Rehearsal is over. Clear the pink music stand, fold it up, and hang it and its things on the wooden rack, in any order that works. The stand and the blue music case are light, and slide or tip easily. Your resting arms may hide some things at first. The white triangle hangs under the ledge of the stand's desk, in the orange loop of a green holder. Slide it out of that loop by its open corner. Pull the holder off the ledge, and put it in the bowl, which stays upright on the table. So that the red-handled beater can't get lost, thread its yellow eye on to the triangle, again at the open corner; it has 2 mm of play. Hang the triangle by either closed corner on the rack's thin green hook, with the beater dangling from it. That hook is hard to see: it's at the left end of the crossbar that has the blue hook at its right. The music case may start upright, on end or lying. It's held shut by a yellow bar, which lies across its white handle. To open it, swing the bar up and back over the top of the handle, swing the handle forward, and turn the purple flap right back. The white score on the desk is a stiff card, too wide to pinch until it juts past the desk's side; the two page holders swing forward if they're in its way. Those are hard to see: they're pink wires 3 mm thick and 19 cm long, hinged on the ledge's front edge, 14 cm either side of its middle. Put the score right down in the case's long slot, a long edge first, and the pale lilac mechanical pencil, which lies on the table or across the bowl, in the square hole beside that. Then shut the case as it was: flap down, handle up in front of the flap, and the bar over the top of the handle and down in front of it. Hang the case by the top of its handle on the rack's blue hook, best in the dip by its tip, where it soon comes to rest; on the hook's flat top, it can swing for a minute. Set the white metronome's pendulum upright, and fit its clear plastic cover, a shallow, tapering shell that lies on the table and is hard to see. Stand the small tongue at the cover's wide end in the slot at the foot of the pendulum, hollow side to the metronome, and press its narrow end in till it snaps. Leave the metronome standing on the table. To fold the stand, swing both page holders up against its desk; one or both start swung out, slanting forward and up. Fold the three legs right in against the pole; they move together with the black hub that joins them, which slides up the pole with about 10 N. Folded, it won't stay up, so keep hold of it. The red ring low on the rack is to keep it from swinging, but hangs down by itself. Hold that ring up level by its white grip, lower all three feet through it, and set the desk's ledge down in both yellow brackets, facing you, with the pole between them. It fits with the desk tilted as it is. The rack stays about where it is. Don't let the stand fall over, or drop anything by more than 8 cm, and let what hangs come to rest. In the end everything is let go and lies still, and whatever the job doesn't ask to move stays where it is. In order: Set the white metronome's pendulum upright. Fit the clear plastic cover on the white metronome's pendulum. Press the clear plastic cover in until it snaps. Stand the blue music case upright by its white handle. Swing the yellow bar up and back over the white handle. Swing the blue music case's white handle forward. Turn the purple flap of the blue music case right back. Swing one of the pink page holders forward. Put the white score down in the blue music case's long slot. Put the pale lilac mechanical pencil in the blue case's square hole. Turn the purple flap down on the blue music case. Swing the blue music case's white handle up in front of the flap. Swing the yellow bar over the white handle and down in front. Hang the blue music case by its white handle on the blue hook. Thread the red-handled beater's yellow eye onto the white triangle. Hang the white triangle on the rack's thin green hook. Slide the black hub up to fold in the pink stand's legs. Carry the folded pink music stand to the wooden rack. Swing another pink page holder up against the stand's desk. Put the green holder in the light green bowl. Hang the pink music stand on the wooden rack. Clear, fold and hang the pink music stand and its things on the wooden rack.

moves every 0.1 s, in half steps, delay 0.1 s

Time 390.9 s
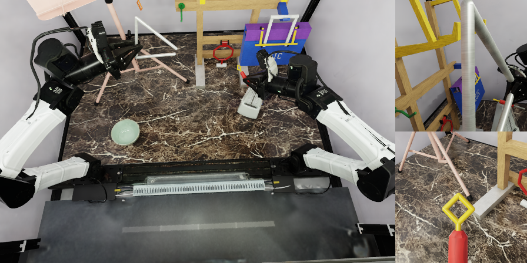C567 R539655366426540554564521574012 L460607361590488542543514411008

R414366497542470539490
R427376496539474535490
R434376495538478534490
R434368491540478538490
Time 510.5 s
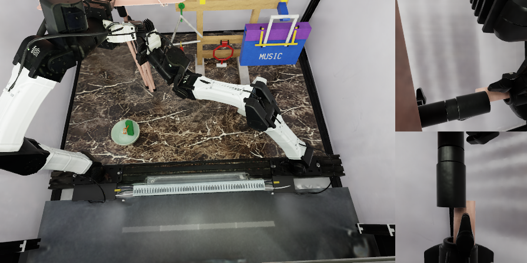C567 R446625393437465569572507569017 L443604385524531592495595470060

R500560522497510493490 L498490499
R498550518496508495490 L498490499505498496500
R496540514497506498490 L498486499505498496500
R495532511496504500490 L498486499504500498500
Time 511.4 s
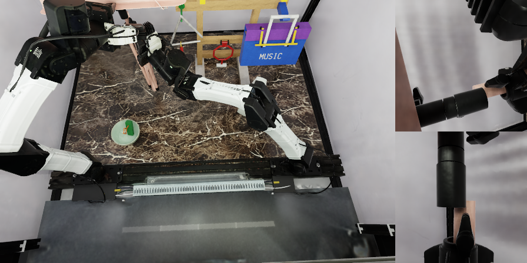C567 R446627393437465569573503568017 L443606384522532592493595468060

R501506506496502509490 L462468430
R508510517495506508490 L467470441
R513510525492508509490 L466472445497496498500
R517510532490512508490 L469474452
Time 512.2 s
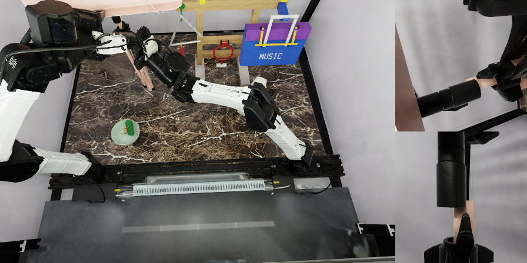C567 R443624387432460562567500574017 L438603373520535591490594466060

R524500540488514511490 L482480476
R526494538490514512490 L485480479
R525490535490512515490 L487480480
R526488533490512515490 L487480480
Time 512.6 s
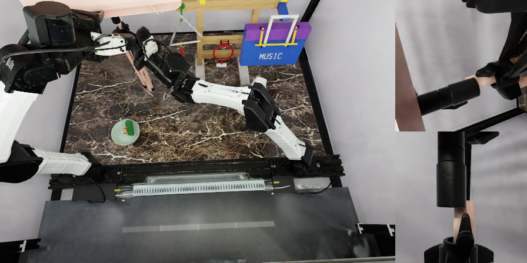C567 R443624386432460561567500574017 L438603373519536591490593466061

R525488535490512515490 L488482482
R525490535489512514490 L489484488
R524494537488514511490 L494490494
R523498539486514510490 L502494501
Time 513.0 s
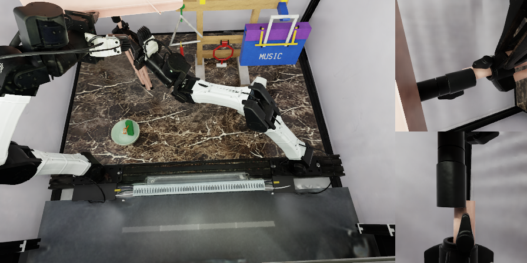C567 R443622386433458561567500574017 L436601370520536591492593465061

R520500539486514510490 L506496506
R520502539487512509490 L506498506
R518502538487512509490 L506498506
R516508534487512509490 L506502506
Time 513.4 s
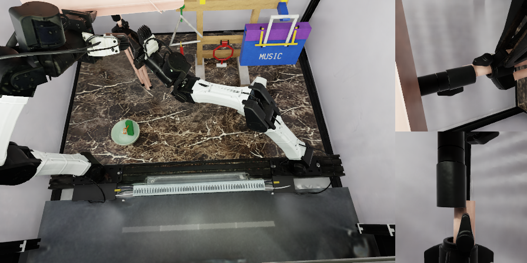C567 R444621386433457561567501574017 L435600370520534592494594467061

R511512526488510507490 L504508505
R511516526490510505490 L503512502495500504500
R511518524492508502490 L501516498494502506500
R509514523494508501490 L499516497494502506500
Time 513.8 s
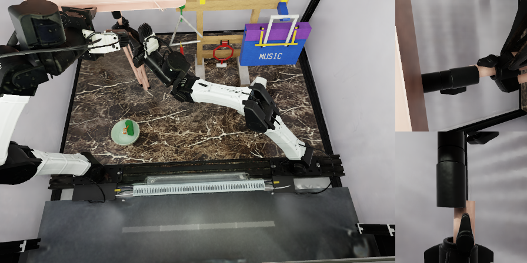C567 R444620387435457563568505573017 L436599371520532593495595468061

R506510516497506501490 L499514494494502506500
R506506513 L499512494495502504500
R506500509 L499508494
R506496506 L499506497
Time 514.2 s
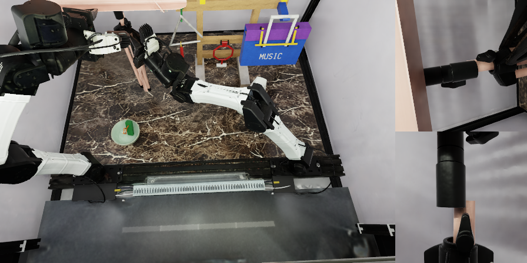C567 R444623388437459566570508571017 L436600371519534592494594467061

R505492503 L502504497
R505494503 L502504497
R505494503 L502504497
R503494502 L501504498
R503494502 L502498497499502502529
R503494502 L502492497499502502529
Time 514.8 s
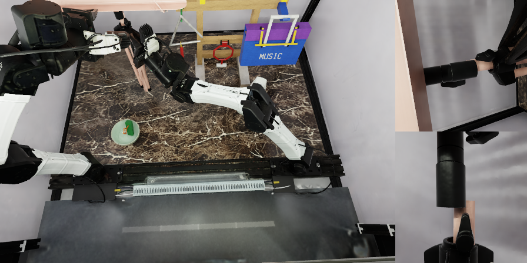C567 R445623389437459566570507571017 L436600370519535592493594466066

R503494499 L498486489503502499520
R493496486 L493478486508498495500
R480498468503490495490 L490478479509498494500
R472502463504488493490 L483474475513496491500
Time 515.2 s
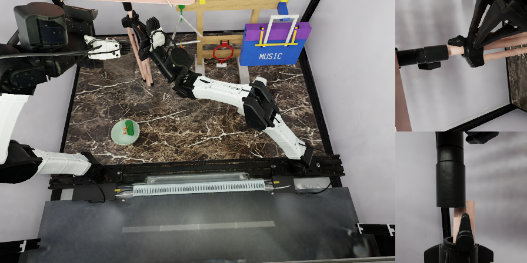C567 R450622396443457571574511566017 L435603368520540589488591461090

R468504461503488492490 L481474478511494490500
R471504464503488492490 L481476485511492490500
R479504474503492492490 L485478493511490490500
R489504491502496494490 L488480497511490490500
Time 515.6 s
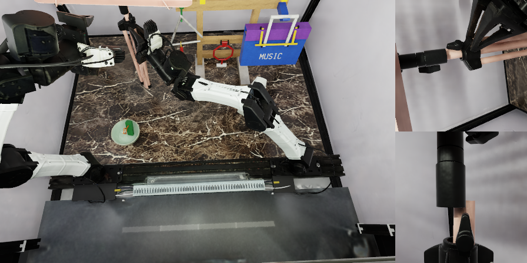C567 R447621391440457567571510570017 L433603362522540589487591461090

R500506507500502493490 L488480497511490490500
R508506517498504496490 L486478496511490490500
R510504518498506496490 L485476497514490490500
R509500513 L491476503513490491500
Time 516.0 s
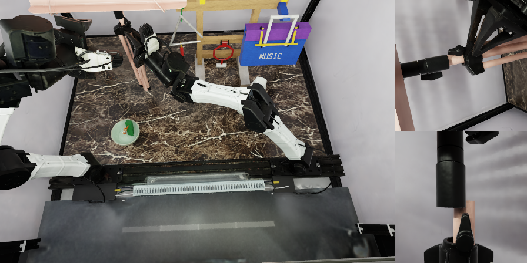C567 R444622388437458565569507572017 L432603359523541588487591461090

R509496508 L492476509513490491500
R511494509 L496474514512490489500
R512492508 L497474515512490489500
R510492507 L497474515512490489500
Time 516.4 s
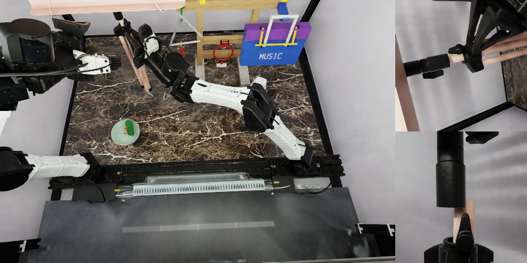C567 R444623389436459565569506572017 L432603358522541588486591461090

R509492504 L497474515512490489500
R507492500 L499474516512492489500
R504492498 L501476513511494490500
R503492495 L503478509510496492500
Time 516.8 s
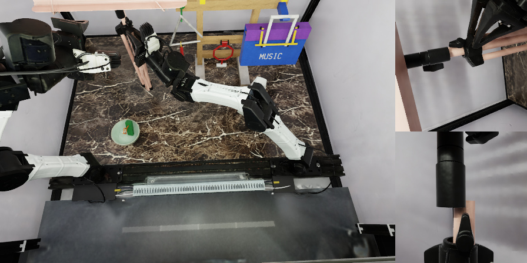C567 R445623390438460567571507570017 L431603359520539590488592462090

R503492495 L504480505507498493500
R502492494 L502488504505500496500
R500494496 L502494501
R500496496
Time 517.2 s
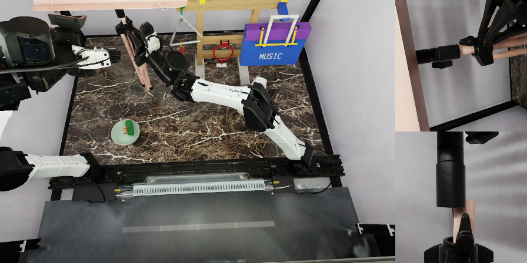C567 R445622390438459567571507570017 L431600360520535592492594466090

hold
R497504498 L502504497
R497504498 L502504497
R497506498 L501504498
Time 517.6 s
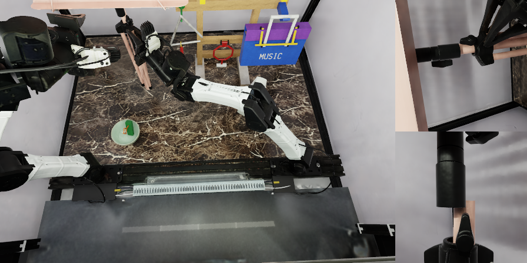C567 R446622390438459567571507570017 L431600360520534592493594466090

R498506499 L501504498
R497506501 L501504498
R499504502 L501504498
hold
hold
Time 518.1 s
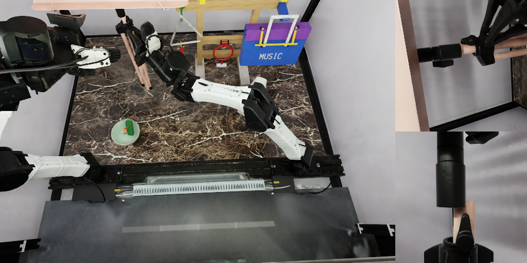C567 R446622390438459567571507570017 L431600360520534592493594466090

hold
hold
L483528496499500502490
L466552494500498500490
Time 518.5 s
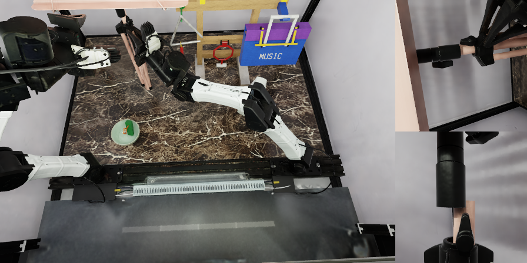C567 R446622390438459567571507570017 L431600360520535592492594466089

L460556496500498500493
L453544498504498493488
L460538503508500488488
L471542508507502490492
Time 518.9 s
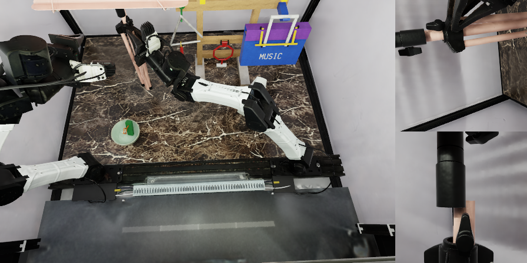C567 R446622390438459567571507570017 L423612358517538591490592463073

R502494489507504497490 L481548511500500478500
R507486481513508494490 L489546517498500466500
R514478471519512493490 L495546523493496455500
R521468468523516491490 L504548527489494447500
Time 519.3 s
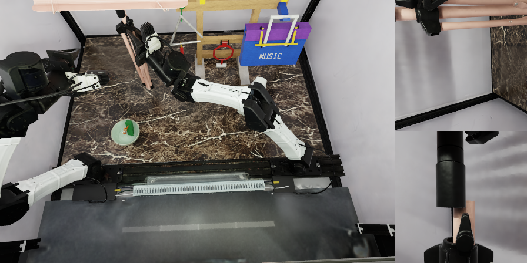C567 R446622390438458567572504569017 L416622358517539590498592461069

R533450452520518494490 L514536526489494443500
R543432437519518500490 L513532525489492440500
R557420430514516504490 L508532524487488439500
R567410429509514508490 L506532523487488439500
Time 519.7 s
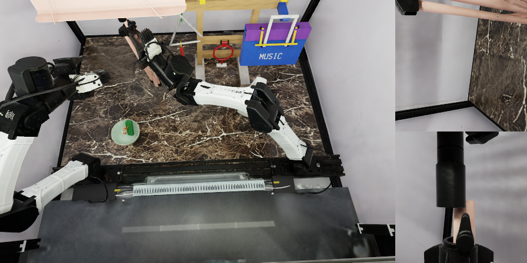C567 R449621385439457567576493565017 L415632361521544588519586453069

R576414437505510510490 L506534523487488439500
R579422448501510510490 L506536523487488439500
R578438457500506507490 L509534523487486439500
R571456460 L513532520488486437500
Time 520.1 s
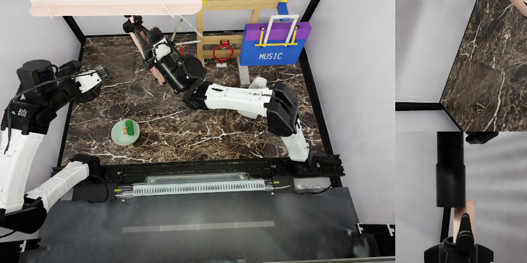C567 R459607374442452566578493563017 L414641363524547585542573447069

R563476462497500498490 L520532517487486439500
R555488459494498494490 L522534517487486439500
R549496460495496492490 L527532517489484440500
R547502461495494490490 L531534518487484439500
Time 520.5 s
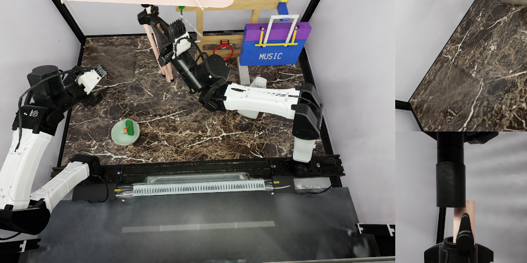C567 R473596368445449566578496562017 L416650365530549582562555444069

R546506463495494490490 L537532517487484439500
R544510464494494487490 L540530516487484439500
R541516467494492484490 L542530515487484439500
R535522468492492483490 L540528516487482439500
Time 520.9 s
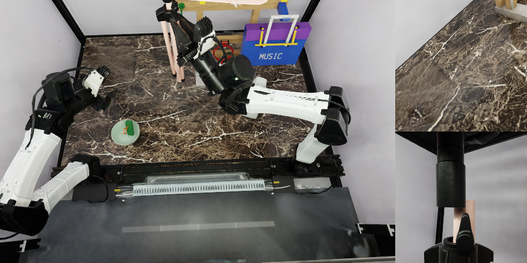C567 R487588362446446565578498563017 L420660366535549580577533446069

R532530473491492480490 L540528516489482440500
R527538477492492478490 L539528518489480440500
R523546486491494477490 L527510517494484453500
R520552494490496475490 L514492519500488467500
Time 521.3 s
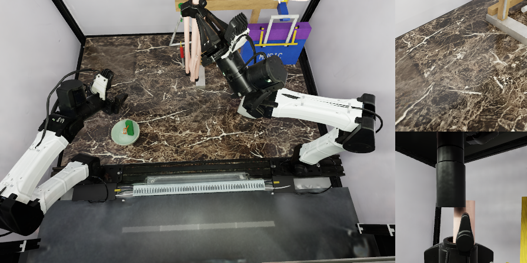C567 R502581356448444564578499563017 L425669365541548578586509449069

R518558512489502474490 L502476518504490479500
R516562527490506472490 L500478514506492487500
R512566548488512471490 L500486512504494491500
R508572565488516471490 L498488511503496492500
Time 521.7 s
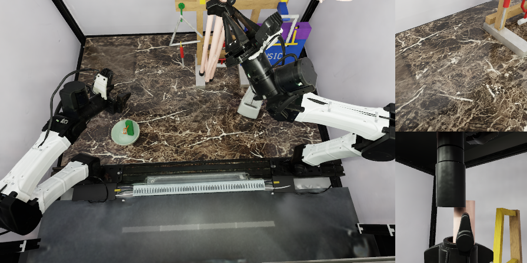C567 R516577353450442564579500562017 L427669366543544579587501452069

R479576558486510470490 L499490509503496495500
R469582563486508470490 L498496506
R459582564483504470490 L498498503
R458584568483504470490
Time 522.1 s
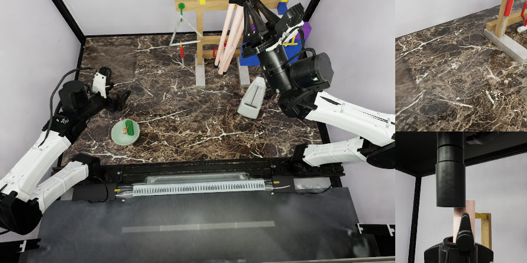C567 R526576358456442568584501554017 L427667367543542580588499453069

R454582561483504470490 L497504501
R450578556484500473490 L497504501
R445574552485496476490 L497504501
R448572555486496477490
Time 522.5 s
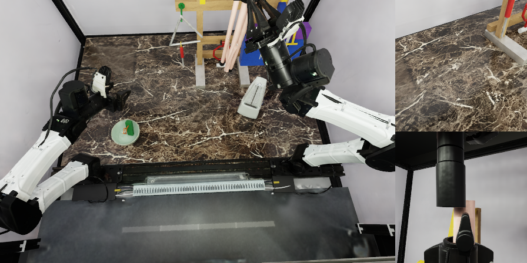C567 R529578362458444571586499551017 L427667368543542580588499453069

R450572556485496479490
R448572555485496479490
R444574554485494479490
R443574556484494477490
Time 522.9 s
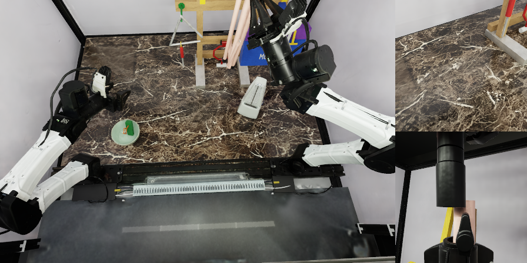C567 R531578365458443571587498550017 L427667368543542580588499453069

R443576556484496477490
R440576552483496479490
R438576548481496478490
R436576547481496478490
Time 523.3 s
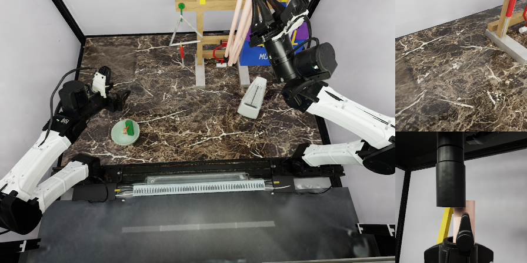C567 R532577366458442570586498550017 L427667368543542580589499454069

R436578547481496478490
R438576548483498479490
R439576546483498479490
R442572546483498479490
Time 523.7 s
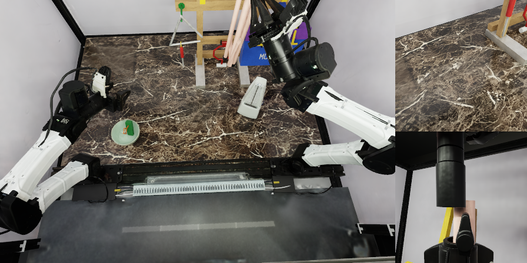C567 R531578367456443570586497551017 L427667368543542580589499454069

R451564540485500483490
R467546526489500488490
R489520510496500495490
R508490495
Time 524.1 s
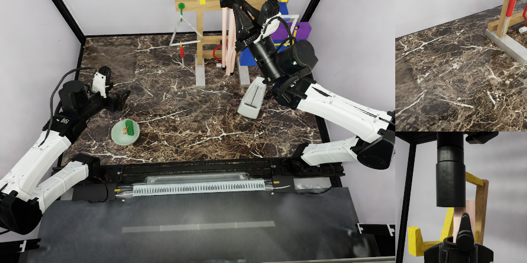C567 R522590373450456574585492552017 L427667368543542580589499454069

R520466487507500512490
R524456485510502514490
R523458486510502514490
R523460486510502514490
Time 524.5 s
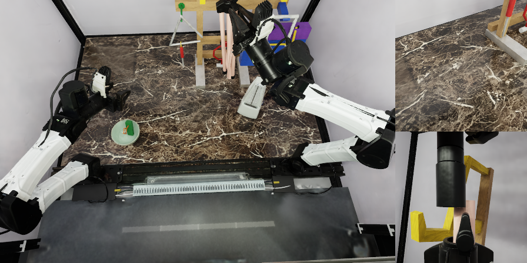C567 R521592374449459575584491553017 L427667368543542580589499454069

R520464487507502512490
R515472491505502508490
R510484495
R503494499
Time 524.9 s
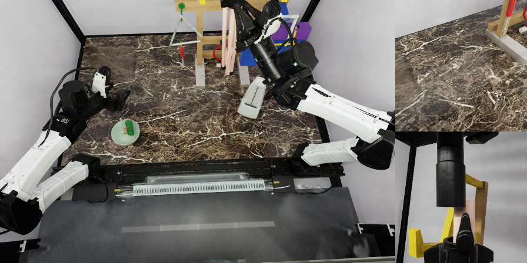C567 R524588372451452573585493552017 L427667368543542580589499453069

R497502505
R493508507
R491508506
R490510505
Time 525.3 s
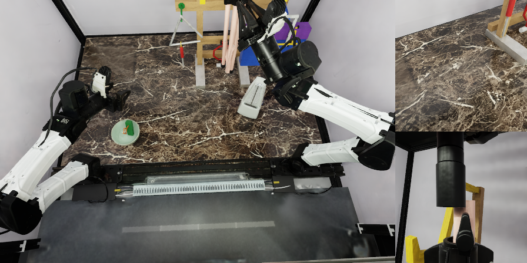C567 R525586372453451573586495552017 L427667368543542580588499453069

R490514505496498495490
R488516507497498493490
R490516508497500493490
R491512503
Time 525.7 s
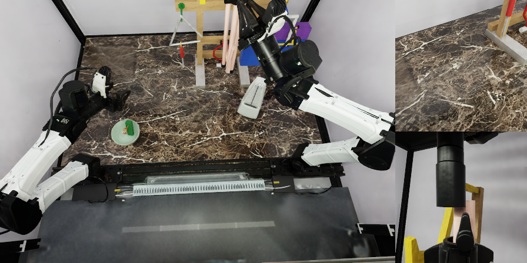C567 R525586372453452574586495551017 L427667368543542580588499453069

R492508502
R494506501
R496504502
R497502501
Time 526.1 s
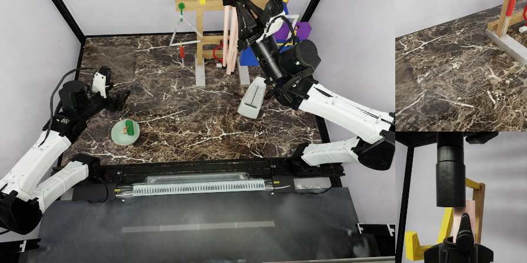C567 R524587372452453574586494551017 L427667368543542580588499453069

hold
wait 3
R499496497506500499490
R499494497508500498490
R500494500514500497490
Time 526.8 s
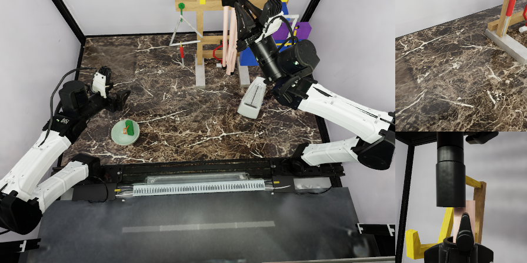C567 R524588372451454574585493552017 L427667368543542580588499453069

R501494503517500496490
R500498512513498499490 L527506513491504499500
R498508518508496498490 L553514525484508499500
R496514521503494499490 L566512531481510500500
